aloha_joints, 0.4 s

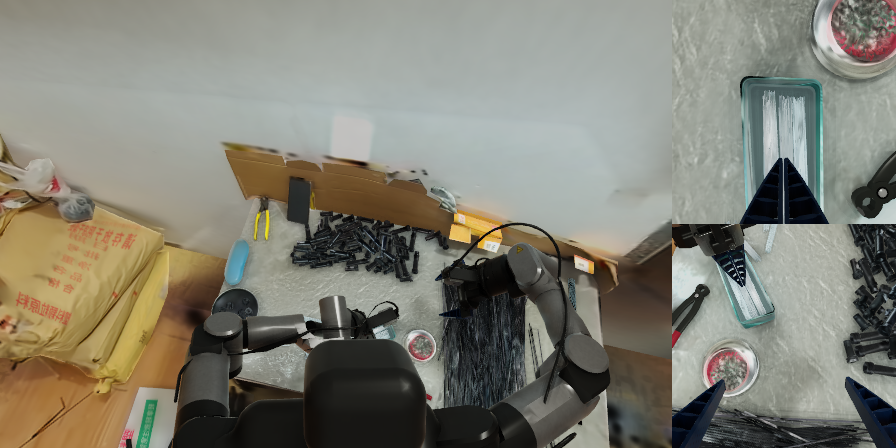R joints -46 -73 46 -65 59 -75 -6, 394 -311 172, 2 59 -81, 100 -4 0, 98. L joints -63 20 -77 -87 -131 -54 -106, 325 -117 50, 17 -41 -90, -93 -37 0, 1. Camera -12 15 1313, 49 -3 -87, -4 -100 2
[-1.094, 0.344, -1.346, -1.511, -2.287, -0.940, -1.857, 0.01, -0.800, -1.276, 0.802, -1.143, 1.036, -1.311, -0.100, 0.97]

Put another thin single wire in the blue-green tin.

[-1.079, 0.329, -1.358, -1.475, -2.295, -0.915, -1.842, 0.00, -0.800, -1.276, 0.802, -1.143, 1.036, -1.311, -0.100, 0.97]
